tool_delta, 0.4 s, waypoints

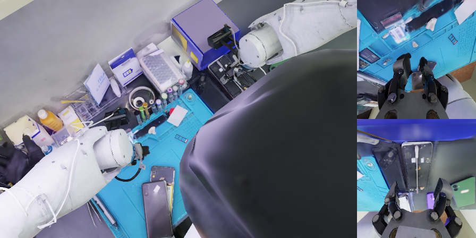R 179 847 424, -12 98 17, 81 0 59, 96. L -116 850 164, 17 97 17, 96 -20 19, 20. Camera 906, 0 95 30, 100 0 0

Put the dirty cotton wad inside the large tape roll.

R500500500500500500501 L524508515510503459501
